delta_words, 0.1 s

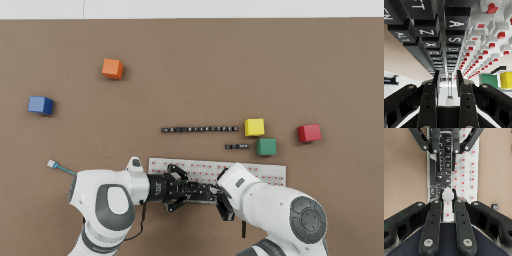R 63 751 -91, -35 94 2, 5 0 100, 15. L -1 819 -92, 81 58 -6, 6 2 100, 28. Camera 867, 0 99 11, 100 0 0

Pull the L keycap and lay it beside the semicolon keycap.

R tipaway 0 close 15 L right 4 up 1 away 4 tipaway 1 tipright 1 open 1
